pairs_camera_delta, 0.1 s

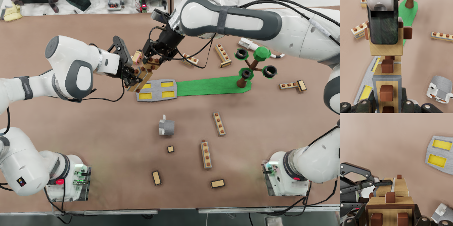R -72 -200 806, -57 54 62, 73 -2 69, 63. L -136 -152 853, 55 13 83, 39 84 -38, 31. Camera 1032, -1 -35 -94

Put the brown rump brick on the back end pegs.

R: position x=-3 y=+1 z=+4 grip=-40 | L: rotation rx=+0.1 ry=+0.1 rz=+0.1 grip=-31
